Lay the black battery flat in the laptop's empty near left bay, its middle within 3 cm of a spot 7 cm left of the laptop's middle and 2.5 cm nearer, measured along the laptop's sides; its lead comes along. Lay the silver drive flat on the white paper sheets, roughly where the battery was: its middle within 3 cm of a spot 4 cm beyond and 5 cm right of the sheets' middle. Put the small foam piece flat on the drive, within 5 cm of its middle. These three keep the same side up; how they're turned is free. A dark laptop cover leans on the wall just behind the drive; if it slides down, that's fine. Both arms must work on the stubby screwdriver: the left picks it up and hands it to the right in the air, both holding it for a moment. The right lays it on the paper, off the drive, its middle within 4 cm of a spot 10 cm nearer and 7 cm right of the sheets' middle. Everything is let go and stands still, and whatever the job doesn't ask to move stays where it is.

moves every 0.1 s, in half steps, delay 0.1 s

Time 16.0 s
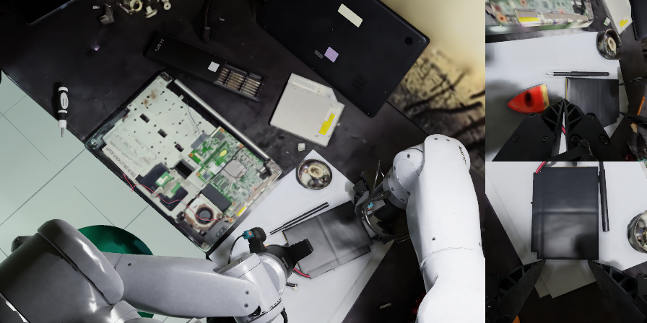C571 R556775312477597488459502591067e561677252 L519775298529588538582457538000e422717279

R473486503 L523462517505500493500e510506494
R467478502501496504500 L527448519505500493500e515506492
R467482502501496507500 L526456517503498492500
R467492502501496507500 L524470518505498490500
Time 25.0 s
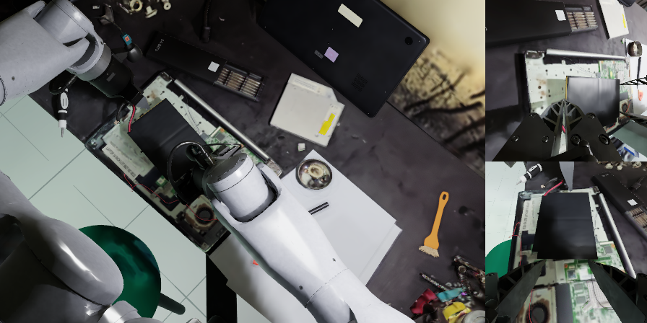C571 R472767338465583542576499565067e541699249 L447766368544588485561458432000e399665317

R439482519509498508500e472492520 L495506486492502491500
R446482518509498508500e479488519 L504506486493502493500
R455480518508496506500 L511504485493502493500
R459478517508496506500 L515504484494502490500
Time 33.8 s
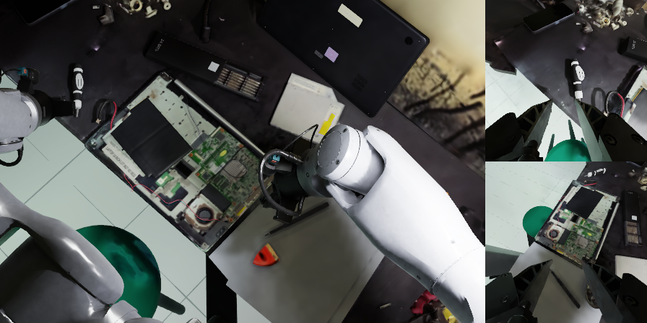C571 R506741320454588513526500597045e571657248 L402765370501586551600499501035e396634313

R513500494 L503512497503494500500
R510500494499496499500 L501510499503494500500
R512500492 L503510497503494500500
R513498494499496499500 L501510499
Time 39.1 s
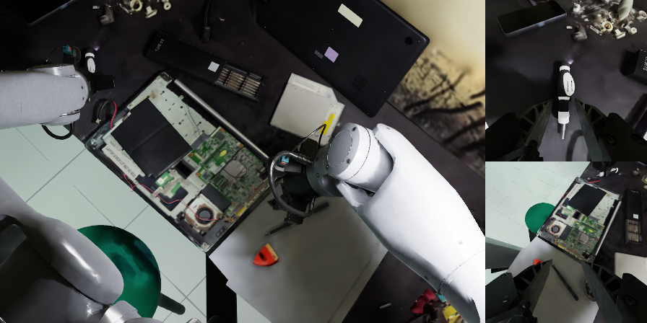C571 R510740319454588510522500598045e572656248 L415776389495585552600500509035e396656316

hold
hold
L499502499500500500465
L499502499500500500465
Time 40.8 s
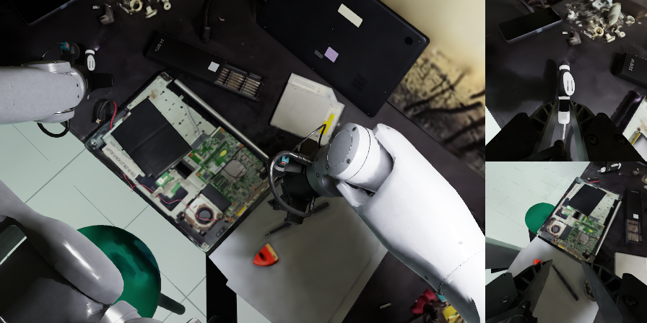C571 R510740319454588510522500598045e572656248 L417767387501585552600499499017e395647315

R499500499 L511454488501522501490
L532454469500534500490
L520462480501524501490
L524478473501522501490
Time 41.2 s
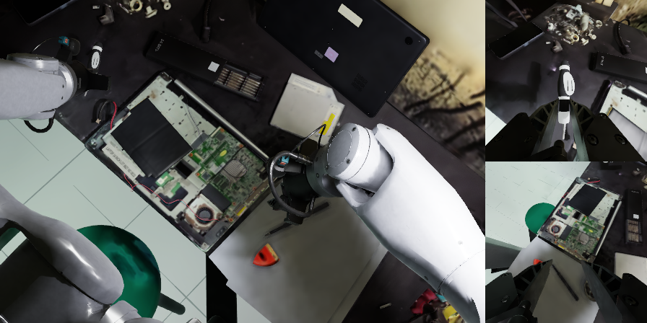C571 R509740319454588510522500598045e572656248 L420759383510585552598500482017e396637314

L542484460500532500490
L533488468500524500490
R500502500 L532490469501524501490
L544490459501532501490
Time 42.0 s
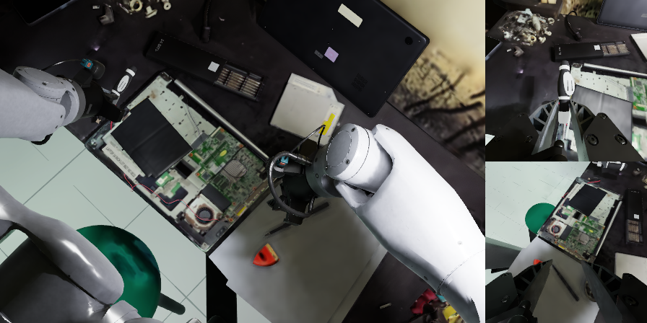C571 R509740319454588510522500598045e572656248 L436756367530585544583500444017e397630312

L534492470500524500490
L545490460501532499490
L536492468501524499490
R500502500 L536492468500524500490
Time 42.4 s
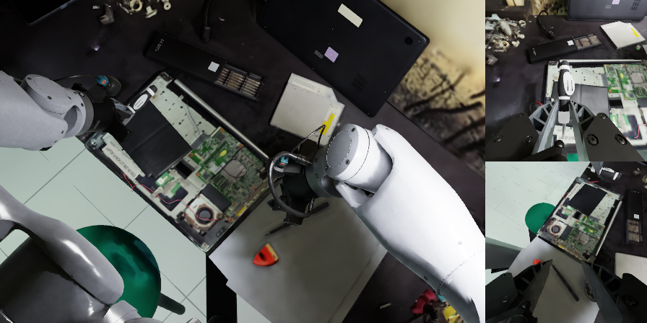C571 R509740318454588510522500598045e572656248 L443755360537585537571500430017e398628312

L548490460501532499490
L537492470501524499490
L536492468500524500490
L546490459501532501490
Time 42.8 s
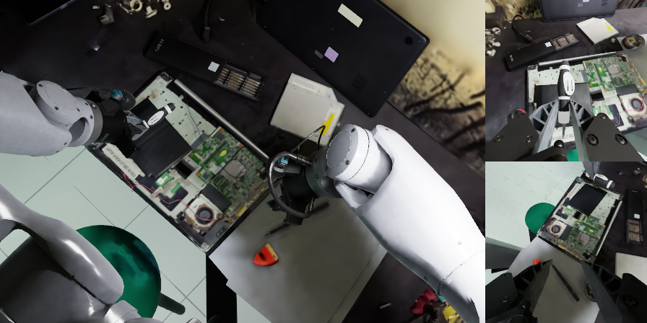C571 R509741318454588510522500598045e572656248 L450754352543585530556500417017e398627312

L537492470501524499490
R499500499 L537494470501524499490
L546492459501532499490
L539492466499524499490
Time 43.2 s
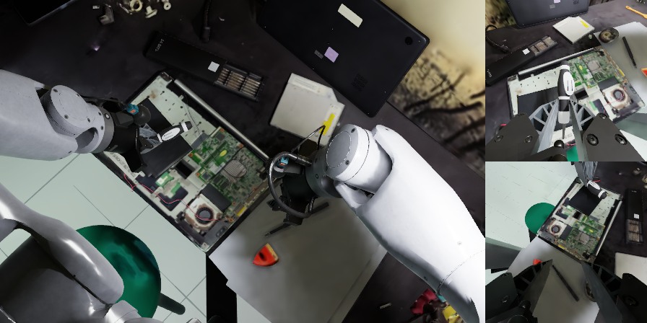C571 R509741318454588510522500598045e572656247 L459753344548585520538500407017e399627313

L539494466499524499490
L548492458501532499490
L540492467501524499490
R497504500 L542494469501524499490
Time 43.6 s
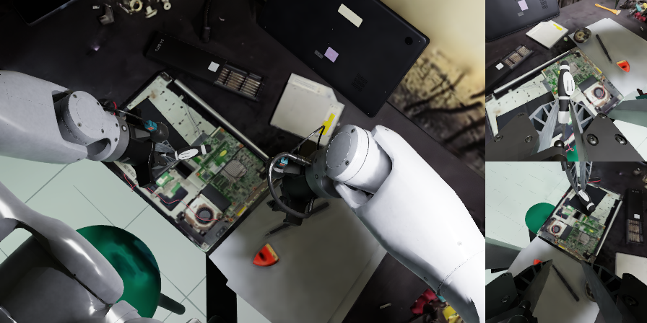C571 R509741318454588510522500598045e572656248 L466752336551585511521500402017e399628313

R496508501 L551494458500532500490
R496508501 L543494467499524499490
R491516502 L547492475500524497490
R487524503 L554494471500532497490
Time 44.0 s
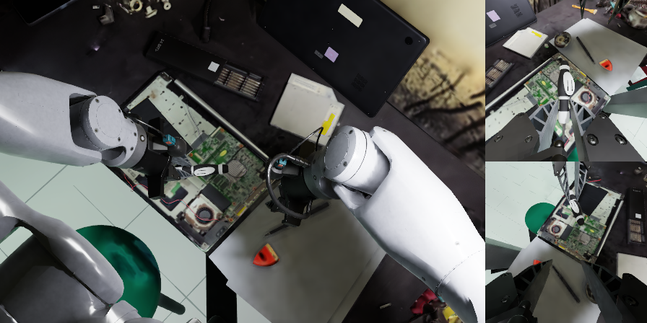C571 R508742319455588511522500597045e571657248 L473751329551586501501500400017e399631315

R487522501 L551494476502524496490
R489518502 L545496487500516497490
R490516504 L542496487500516500490
R491516502 L542496493502514496490
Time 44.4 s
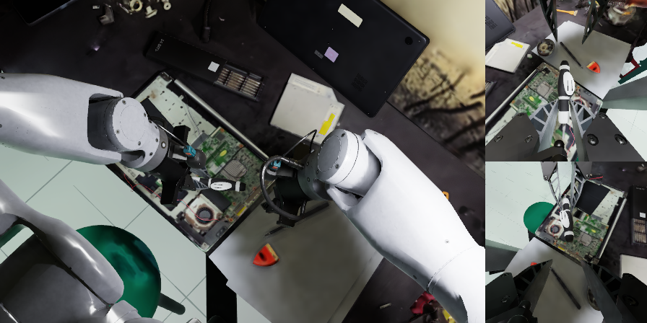C571 R506746319455588510522500598045e570660249 L482751324551586492485499401017e398638316

R491512502 L536496495502512496490
R494510502 L527498497501508499490
R494508502 L524496500
R496508501 L520498501
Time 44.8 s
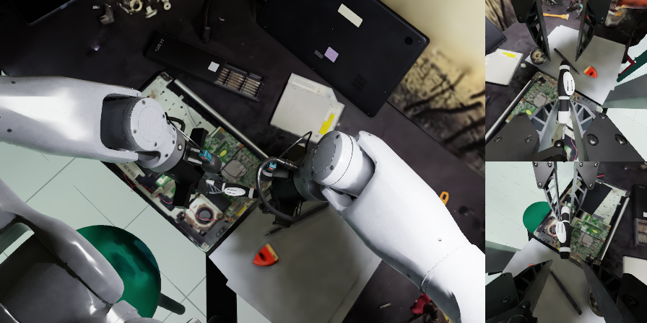C571 R505748319455588510522500598045e569661250 L487751322551585489479500402017e397644317

R496506501 L517498501
R496504501 L517496501
R497504503 L515496502
R497506503 L517496501
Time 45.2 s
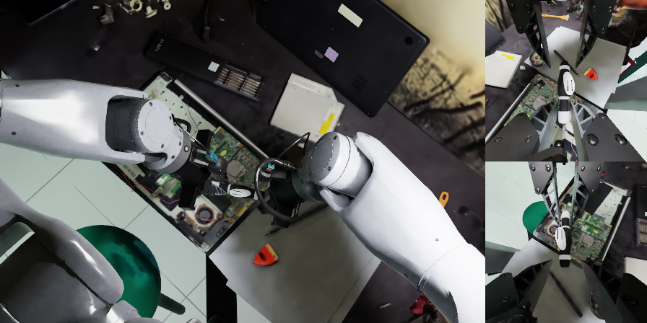C571 R505749319454588510522500598045e569662250 L489751322551585489479500402017e397647317

R497506503 L515496502
R497502500 L513494502
L508496503
L505496503
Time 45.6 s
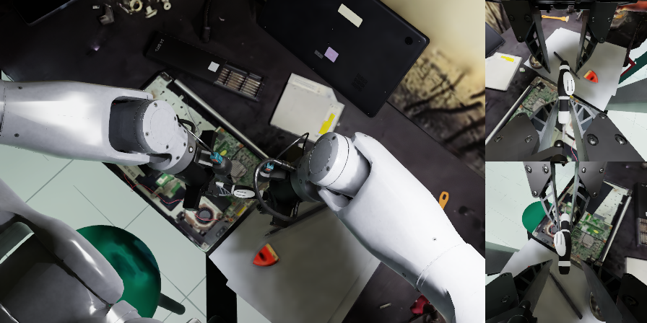C571 R504750319454588510522500598045e568662251 L491751322551585489479500402017e397649317

L504496504
L504496504
L504496504
L503498503
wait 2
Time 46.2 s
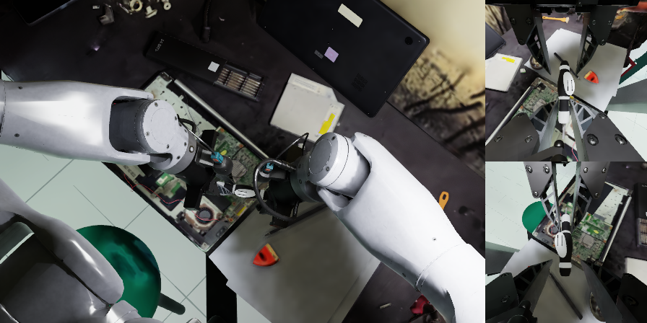C571 R504750319454588510522500598045e568662251 L491750322552585489479500402017e397649317

hold
R500500500500500500460
R500500500500500500460
R500500500500500500469
R501500501500500500481
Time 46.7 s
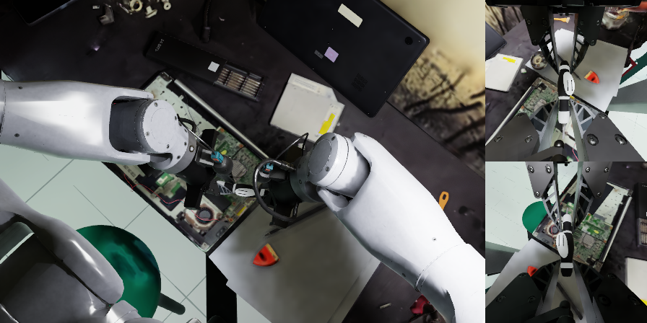C571 R504750319454588510522500598019e568662251 L491750322552585490479501402017e397649317

R501500501500500500482
R501500501500500500482
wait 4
L500498500499502501540
L500498500499502501540
R500500500 L501500504501498499540
R499498499 L498502504501498499537
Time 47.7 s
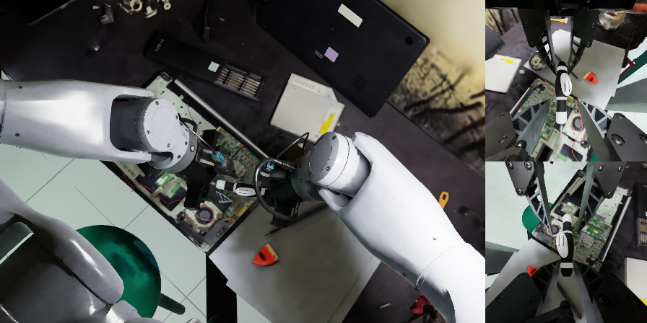C571 R505750319454588510522500598019e569662250 L492750322552585489479501402057e397648317

R501500486500508500490 L489488502499500501523
R505502472500516500490 L483474507499500501511
R510506451500528503490 L485466535503502503500
R514508437500536503490 L490464555504504504500
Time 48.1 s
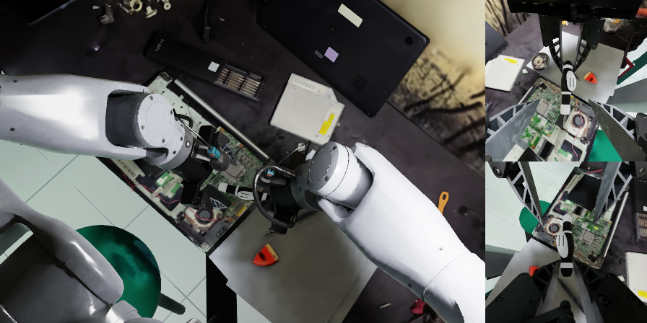C571 R506751316457589517534498594019e573664244 L489746323551585487478499402080e397646317

R514510429497538503490 L511484573504504504500
R514508431498536504490 L524504575504506504500
R507506454498522504490 L528506547
R507506454498524504490 L531508544501500499500
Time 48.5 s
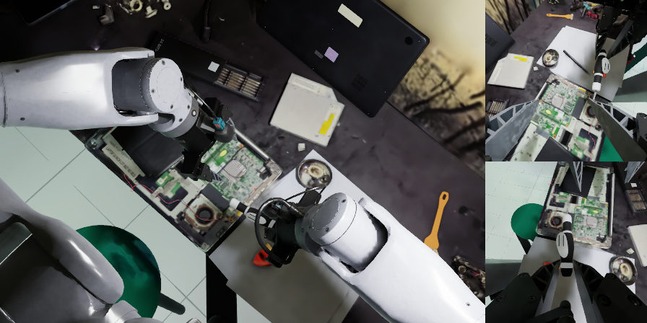C571 R509753303461589525554500584019e581669230 L491745336547587487474500403080e397656317

R510506448501534501490 L531516556503504503500
R504508451497524503490 L534508545
R504508451497522503490e513508454 L534508545501502499500
R513504448501532501490e512508441 L531516556501506504500
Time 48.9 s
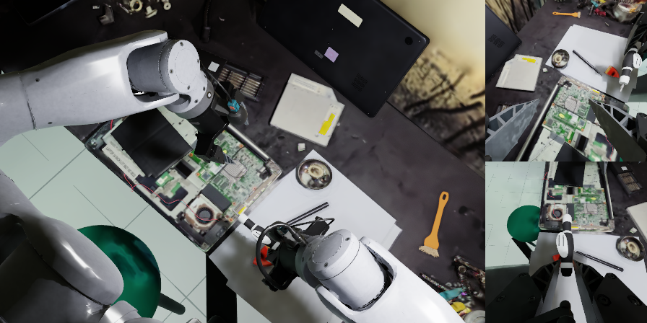C571 R511754296468588534570499571019e584674219 L495748345544589487471500404080e402671318

R509508452499522501490 L530508543
R507510451497524503490 L531508544503502500500
R512508444499532501490 L531518556504506504500
R504508451498522504490e504504456 L529510541
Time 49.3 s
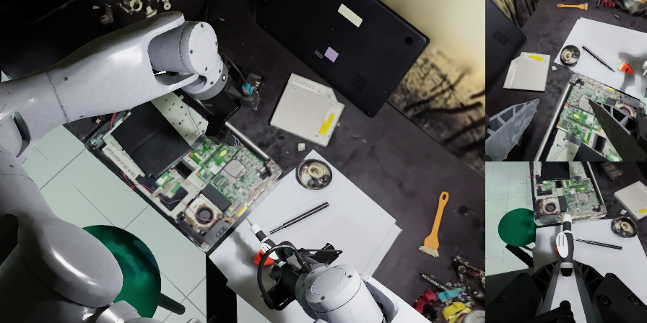C571 R514755286476588540583498555019e585677210 L500752355540591486468500405080e411679321

R503508452498524504490e502500460 L530508543500504500500
R516506449500532500490 L529518554501506504500
R506508452497522503490 L527512543
R504514451497524503490 L529510541501504501500
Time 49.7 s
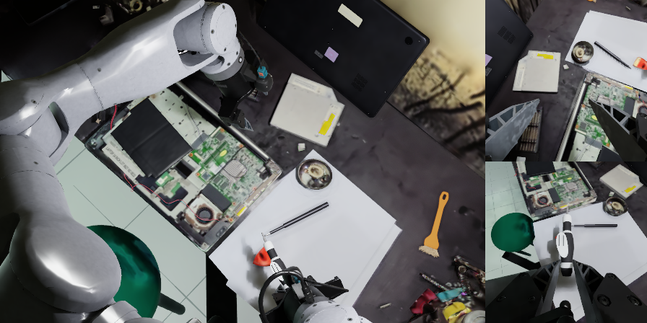C571 R516757278482588543591499540019e585679200 L505754363538591486465500406080e422684325

R510518448499534501490 L526520554501506504500
R500518449496524504490 L527514540
R500526460497520503490 L524520533501502501500
R505530469500524500490 L518532532503504503500
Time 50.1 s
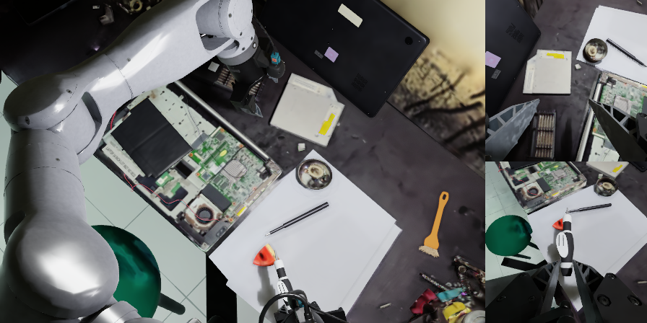C571 R519760271491588547598499522019e583682192 L509758372535592485462500407080e433685328

R501536465497524503490 L518532529501504504500
R499522477497514503490 L513516518
R499520487499512501490 L509516510
R500522494500512500490 L504524507501502501500e518494505
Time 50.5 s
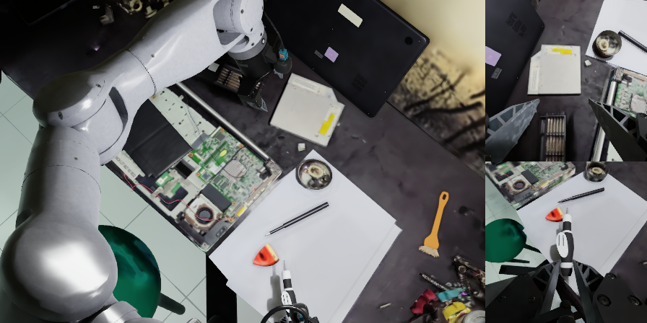C571 R520765267496588547600499509019e581685190 L511763376533593485461499408080e441686329

R496524493499512501490 L502526506e520494504
R495518494499510501490 L501518507503504503500
R495514494499508501490 L502514506
R497512497 L504512502
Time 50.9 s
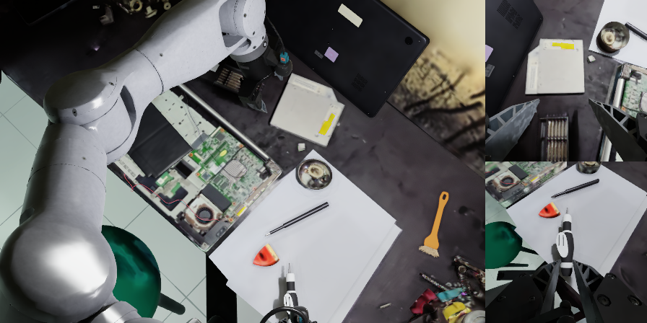C571 R520768266500588547600499502019e580688190 L512767377532594485459499409080e444685329

R497512497500506500490 L503512503
R499510499500506500490 L503512503
R495510497500504503490 L503510503501502501500
R499508499500506503490 L503508503
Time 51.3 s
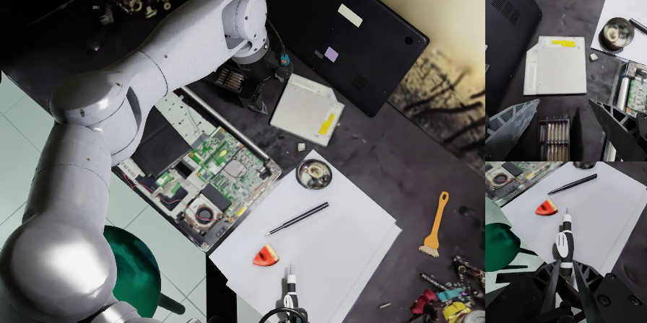C571 R520770266501588547600499498019e579689190 L512769377531594485459499409080e446686329

R499506499 L503504503
L501502501
L501500501
hold
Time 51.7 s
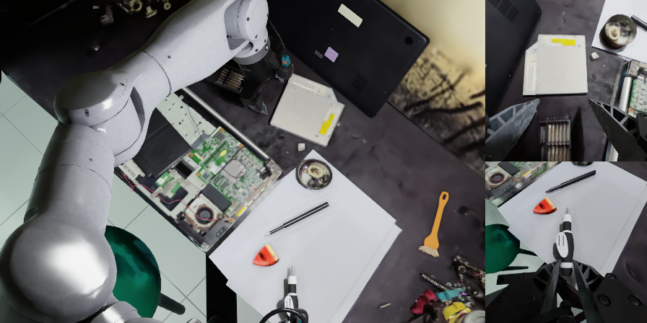C571 R520771265501588547600500497019e579690190 L512770377531594485458499409080e447686329

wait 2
R497504500
R497508500
R499508499
R499508499
R499510499
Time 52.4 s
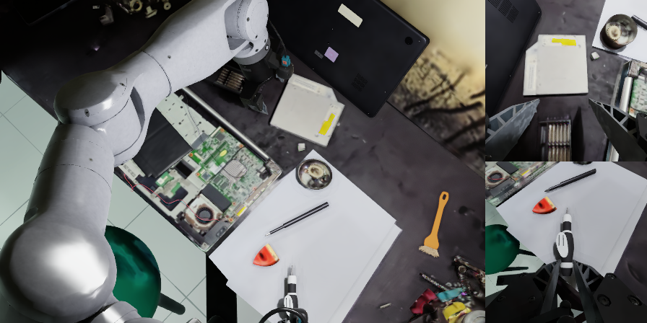C571 R520772266502588547600500496019e578690190 L512770377531594485458500409080e447686329

R496510498
R496510498
R496510498
R499512499
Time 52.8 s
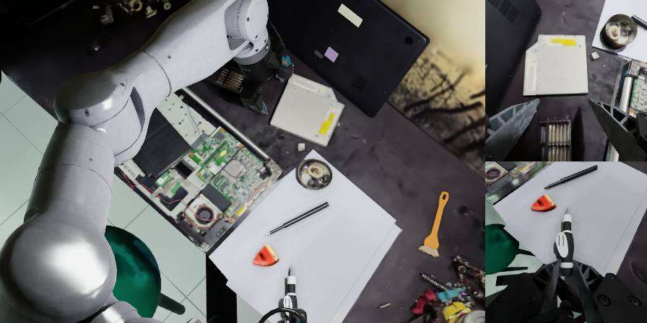C571 R519774266502588547600500496019e578691191 L512770377531594485458500409080e447686329

R499512499
R500500500
R500500500
hold
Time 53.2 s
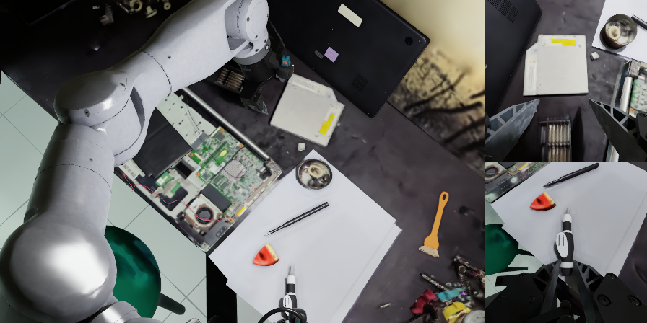C571 R519775266501588547600500496019e578691191 L512770377531594485458500409080e447686329

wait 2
R500500500500500500515
R500500500500500500515
R500500500500500500512
hold
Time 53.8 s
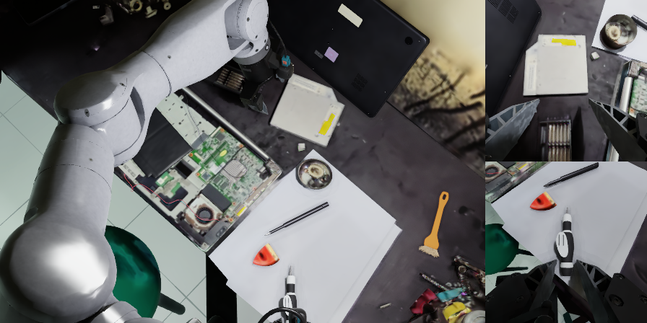C571 R519775266501588547600500496032e578691191 L512770377531594485458500409080e447686329

R500484494
R501468492
R502442493503496497500
R503424497503490495500
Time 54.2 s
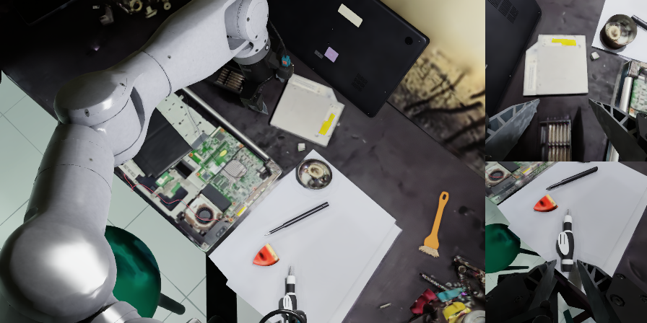C571 R519769264501588547600500498032e579689190 L512770377531594485458500409080e447686329

R508436527506486492500
R518452556508484491500
R518460569508482491500
R522474576508482491500
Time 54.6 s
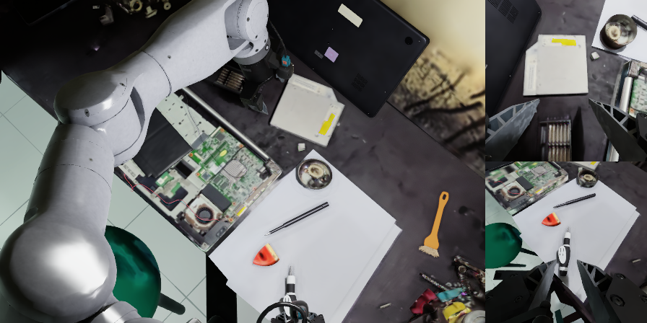C571 R521759272500587549599494510032e581686193 L512770377531594485458500409080e447686329

R524488578508482491500
R525494577506484489500
R518496556506490492500
R516496558506488492500
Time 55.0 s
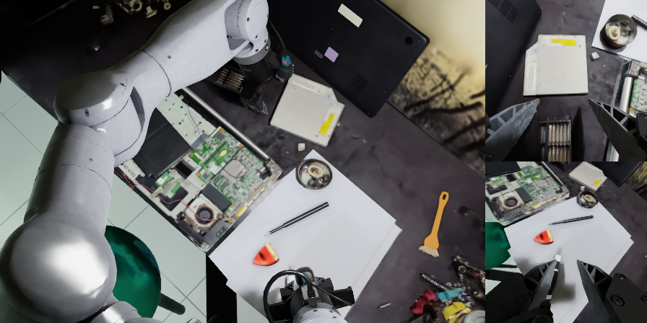C571 R525758285500585553597488520032e583683201 L512770377531594485458500409080e447686329

R519498563505484493500
R525496577506484492500
R521496557506490492500
R518496556506490492500
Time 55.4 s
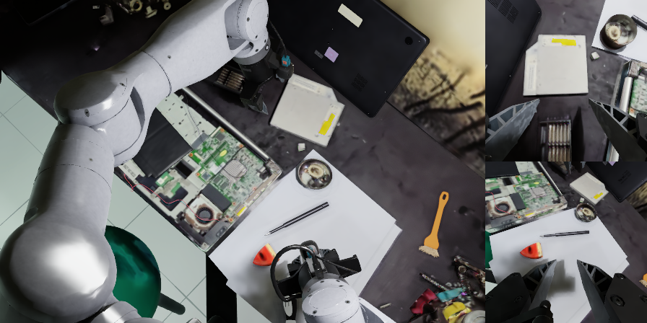C571 R529758297499584555594482529032e583681209 L512770377531594485458500409080e447686329

R517498565503484492500
R524498575506482489500
R518496554506488492500
R517498552503490492500
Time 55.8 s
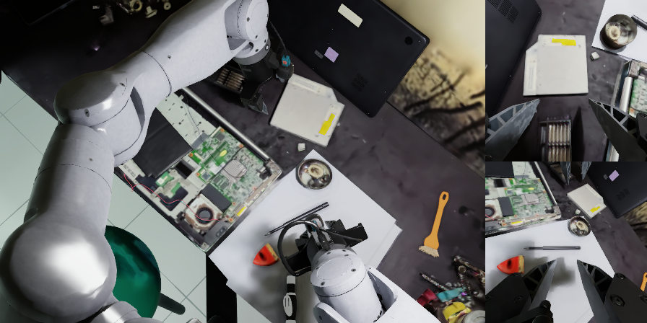C571 R532758309497582557589476538032e583679217 L512770377531594485458500409080e447686329

R517500562503486492500
R522498576505482490500
R517498552505488493500
R518496554506488492500
